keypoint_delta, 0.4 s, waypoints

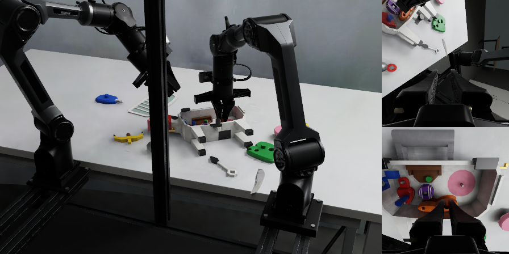R 87 685 1283, 0 100 -1, 96 0 28, 9. L -51 526 1146, 69 67 -28, 53 -73 -42, 23. Camera 740, 0 49 87, 100 0 0

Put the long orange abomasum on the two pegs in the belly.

R501512500508499503490499498 L500500500503496498498503502
